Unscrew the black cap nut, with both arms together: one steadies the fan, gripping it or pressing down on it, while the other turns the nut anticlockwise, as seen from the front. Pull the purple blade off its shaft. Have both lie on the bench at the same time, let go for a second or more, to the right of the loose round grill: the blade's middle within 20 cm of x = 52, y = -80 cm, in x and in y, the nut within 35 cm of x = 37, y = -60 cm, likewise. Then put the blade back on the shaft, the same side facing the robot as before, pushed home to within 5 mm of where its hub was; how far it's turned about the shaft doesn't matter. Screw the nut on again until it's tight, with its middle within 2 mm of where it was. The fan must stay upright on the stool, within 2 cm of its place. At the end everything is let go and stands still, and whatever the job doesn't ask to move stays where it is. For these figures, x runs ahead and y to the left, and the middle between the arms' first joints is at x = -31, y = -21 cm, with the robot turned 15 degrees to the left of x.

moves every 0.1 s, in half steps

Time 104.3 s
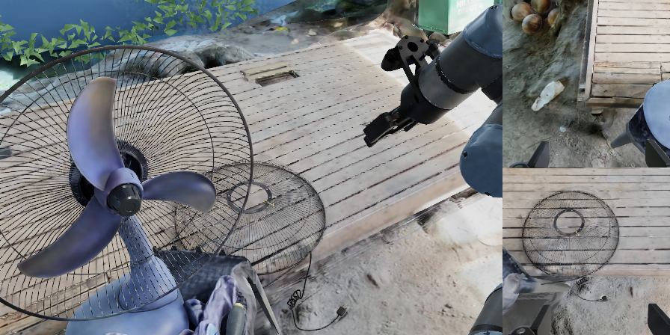C542 R562646426475588541586500551087 L385643314472587541584502554087

L500500500500500500460
L500500500500500500460
L500500500500500500460
hold
L500500500500500500460
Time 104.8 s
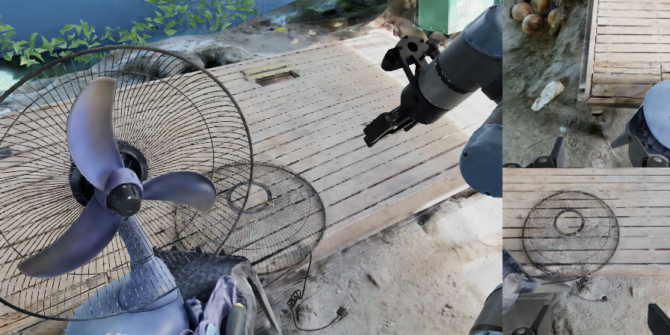C542 R562646426475588541586500551087 L385643314472587541584502554055

L500500500500500500460
L500500500500500500460
L500500500500500500460
L500500500500500500467
L500500500500500500480
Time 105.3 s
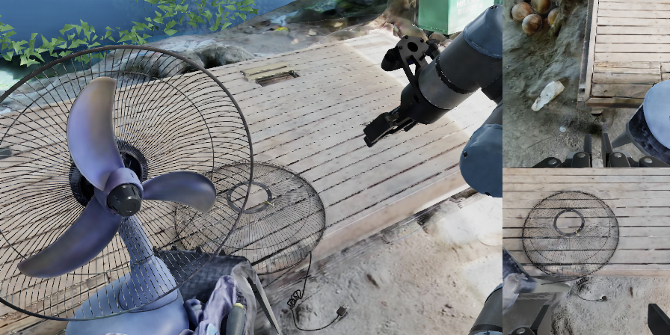C542 R562646426475588541586500551087 L385643314472587541584502554010

L500500500500500500494
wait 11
L499502502500502500500
L498508510499508497500
L497518521496520494500
L495530535496532489500
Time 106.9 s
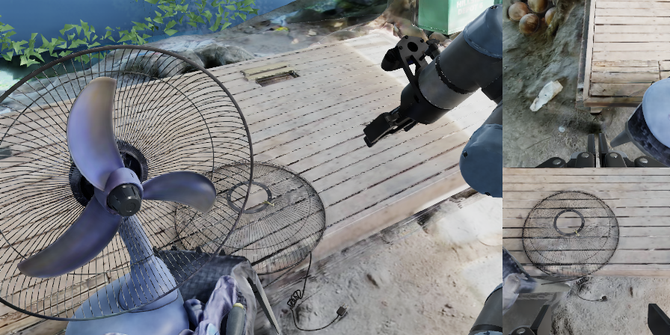C542 R562646426475588541586500551087 L385644315475588541586501551007

L495542550493546486500
L495556566493560482500
L497570580494572480500
L501582592495582476500
L507594604499592473500
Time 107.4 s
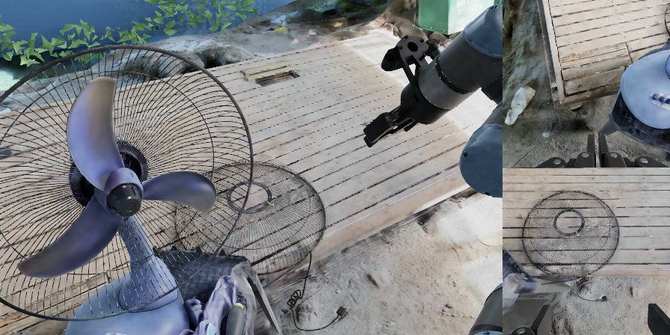C542 R562646426475588541586500551087 L384653325497591542597494522007

L513604613502598470500
L522614619508604468500
L532624626513606466500
L542632628518606464500
L552638628523604462500
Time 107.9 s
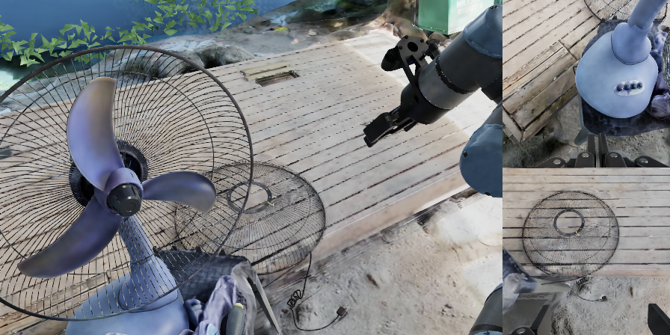C542 R562646426475588541586500551087 L388670343534586537592478469007

L562642626527602459500
L571644621531596459500
L579646614534590458500
L582644606535582456500
L586640597536574459500
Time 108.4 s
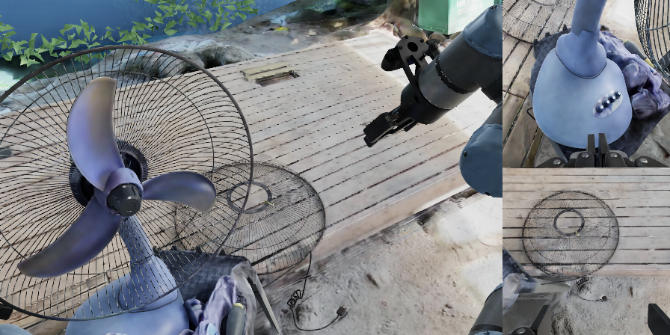C542 R562646426475588541586500551087 L397689359564572526563470428007

L586632586536566459500
L585624575532556462500
L579610564529548465500
L569596552525538469500
L556578540519530476500
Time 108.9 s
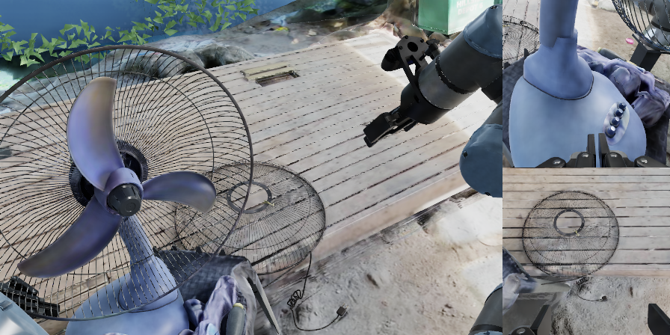C542 R562646426475588541586500551087 L410709371584553513530475408007

L542556529514520482500
L527536518509512489500
L515520511507508494500
L508510506
L503506503
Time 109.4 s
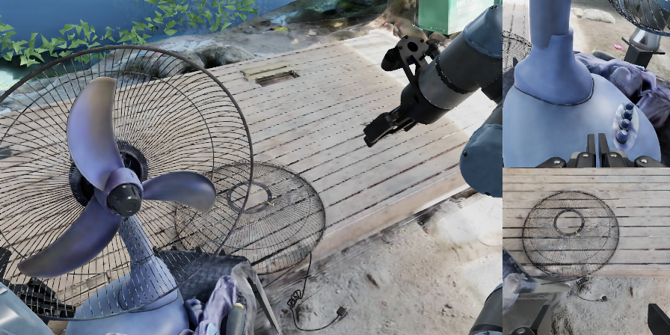C542 R562646426475588541586500551087 L414715374588547509521478405007

L502504501
hold
hold
R498502499
R492508494500500496500
R482516486498498490500
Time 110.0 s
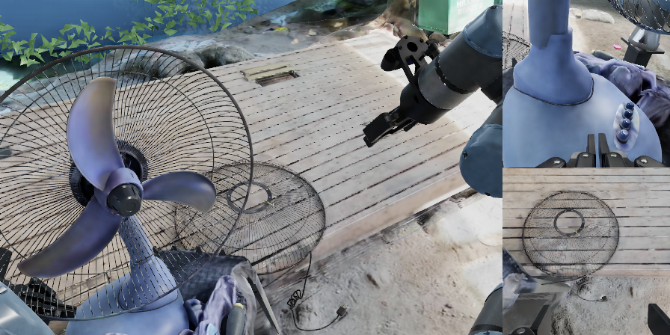C542 R562646425476588541586500551087 L414715374588547509521479405007

R473526477497498483500
R462534468497496477500
R452538461500496471500
R442540454504494467500
R433536448511490461500
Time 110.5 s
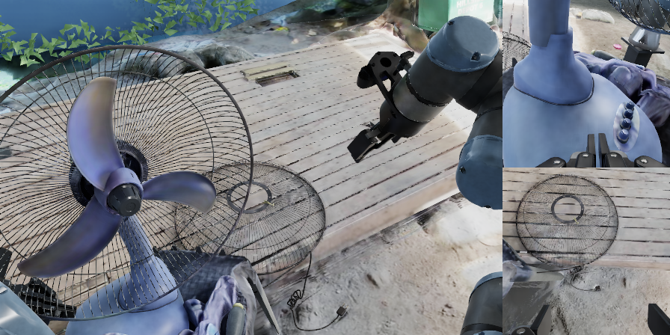C542 R557651421484591539585492552087 L414715374588547509521479404007

R426530445519486458500
R419520442529482458500
R409508440539478461500
R399494437549472465500
R386478432556466472500
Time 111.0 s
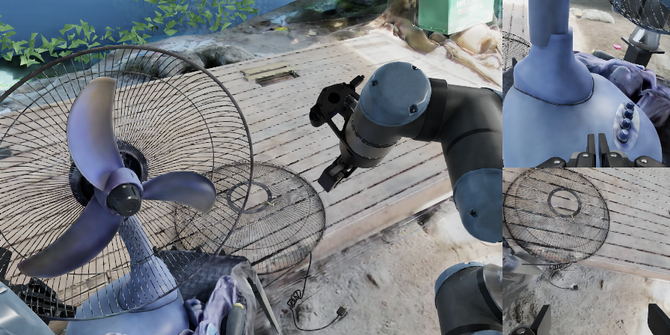C542 R544654412501585552574464556087 L414715374588547509521479405007

R372462423563458482500
R358446411568452491500
R347434397570444500500
R339426380568438510500
R338420362564434518500
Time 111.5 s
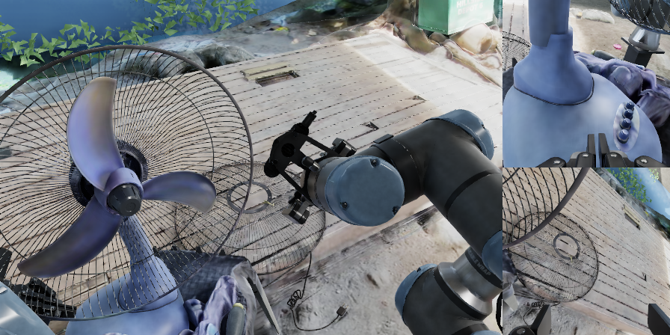C542 R523647399489563577558441557087 L414715374588547509521479405007

R343418347557430523500
R352420336551430527500
R368426330543432530500
R388434334535436529500
R409442346528444526500
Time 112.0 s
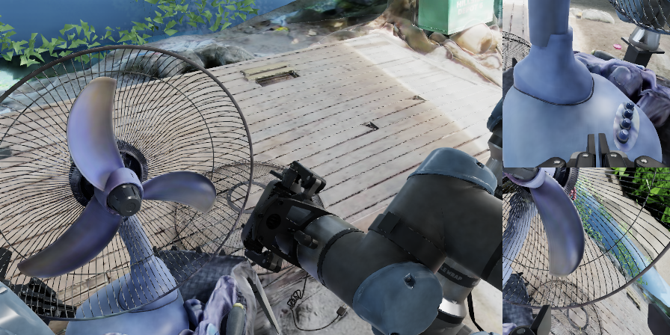C542 R503637378457540581547433558087 L414715374588547509521479405007

R430454368519452522500
R452466400513466515500
R470478434509478510500
R484488462504486506500
R491494481503494503500
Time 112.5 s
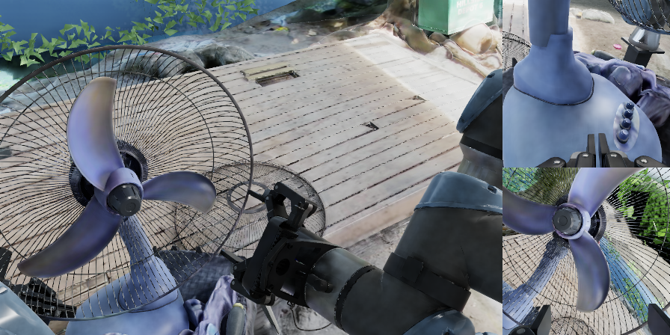C542 R495631361438528573541432561087 L414715374588547509521479405007

R495496491
R497498497
hold
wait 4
L534504508
L610512518500496500500
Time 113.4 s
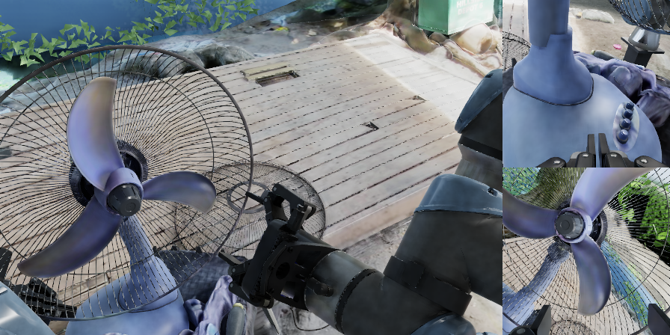C542 R494630361437527573541432561087 L415715374588547509521479405007

L685518523
L705518521500494500500
L667514513
L611508506
L563504502
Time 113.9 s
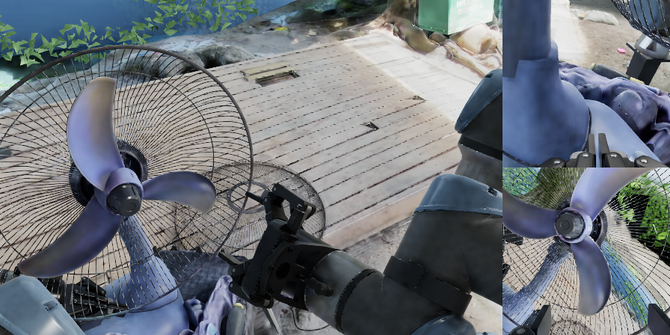C542 R494630361437527573541432561087 L439717377588547511523479405007

L530502500
L515500500
L508500501
hold
hold
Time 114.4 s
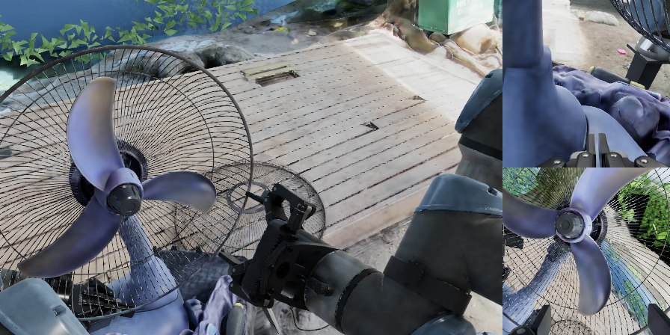C542 R494631361437527573541432561087 L442718377588547511524479405007

hold
L497502501
L497504501
L497506501
L497508501
L498508499
L498508499
L498508499
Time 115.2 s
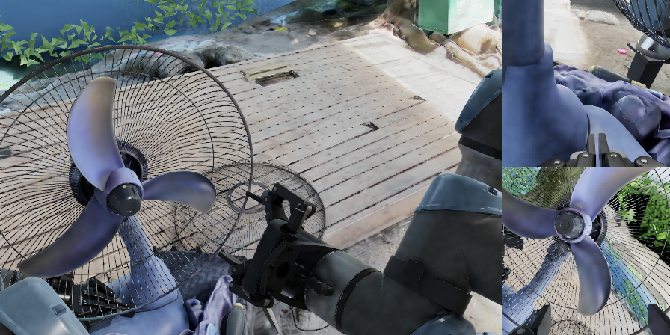C542 R494630361437527573541432561087 L442718377587547511524479405007

L498510499
L498510499
L499508497
L499508497
L499508497
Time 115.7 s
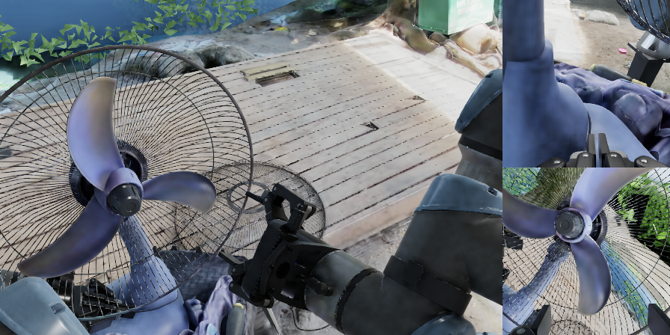C542 R494631361437527573541432561087 L442719377588547511524479405007

L499510497
L498510499
L498512499
L498512499
L498510499
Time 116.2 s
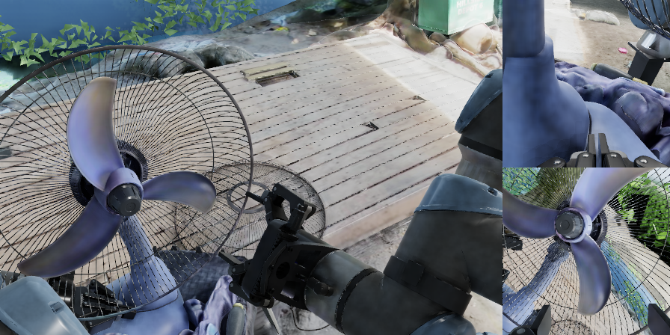C542 R494631361437527573541432561087 L442720377588547511524479405006

L500500500
hold
L500498500
L501496498
L499494497
L499494497
L498498499
L498502499
L498504499
L498506499
L498506499
L498506499
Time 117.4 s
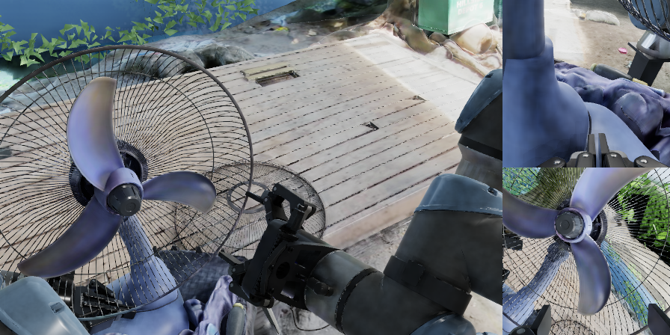C542 R494631361437527573541432561087 L442719377588547511524479405006

L499506497
L499504497
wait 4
R497500497
R486502492495502506500
R471504487490504513500
R449504482484508521500
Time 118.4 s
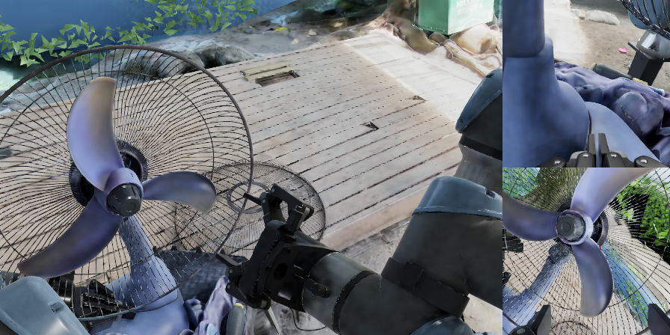C542 R493631360437527573543434562087 L442720377588547511524479405006

R430506480478512530500
R410506480474516539500
R397506485471520546500
R388506496470524552500
R382506509470526559500
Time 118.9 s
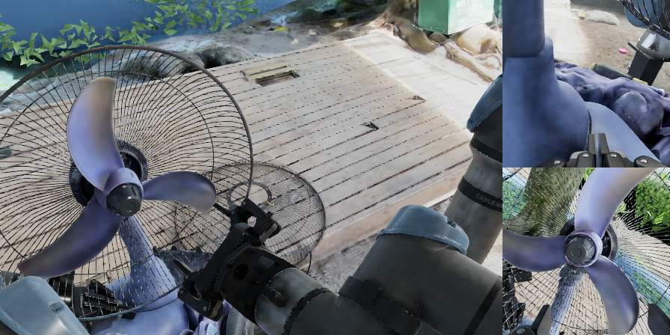C542 R479631357438525575560453565087 L442720377588547511524479405006

R384506525471528561500
R389506538473528560500
R401506550476528559500
R413504558480526555500
R430504559484524550500
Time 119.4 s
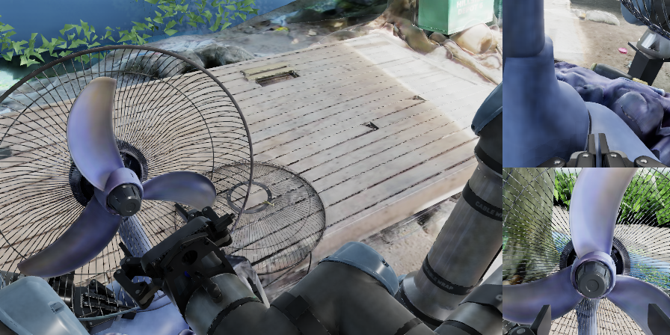C542 R463632362443517580579483559087 L442720377588547511524479405006

R445504554488520543500
R463504543491514531500
R478504530496510520500
R487502518497506512500
R493502510499504506500
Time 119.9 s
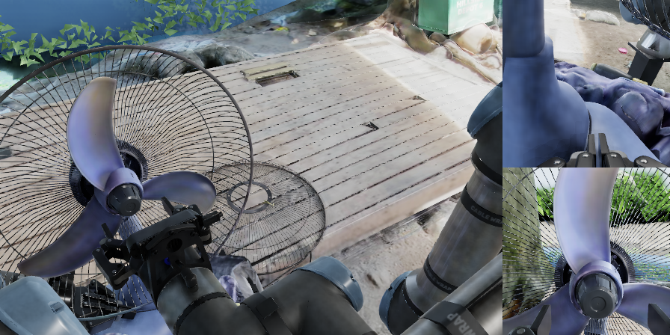C542 R458633368447512584584499554087 L442720377588547511524479405006

R498500505
hold
hold
hold
hold
